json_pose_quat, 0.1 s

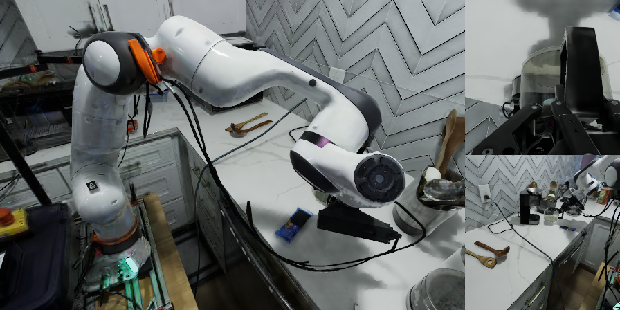R 587 -272 114, 51 47 -72, -70 72 -2, 29. Camera 121 -558 579, 36 73 -58, 89 -45 -2
{"arm": {"position": [0.587, -0.272, 0.114], "rotation": [0.350, -0.353, 0.858, 0.131], "gripper": 0.029}}

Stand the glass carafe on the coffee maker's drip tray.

{"arm": {"position": [0.602, -0.280, 0.133], "rotation": [0.359, -0.333, 0.861, 0.136], "gripper": 0.000}}
